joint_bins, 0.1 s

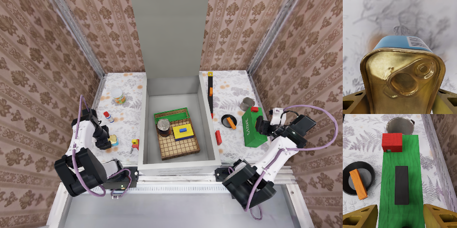R joints -53 53 47 -48 -30 -35, 214 -441 177, 70 -8 -71, -12 -99 -1, 44. L joints 22 70 45 -63 -1 -86, 168 386 70, 1 3 -100, 93 35 2, 54. Camera -108 3 845, 50 3 -87, 0 -100 -3

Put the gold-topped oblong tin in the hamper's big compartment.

128 128 128 128 128 128 119 124 126 129 126 125 132 39
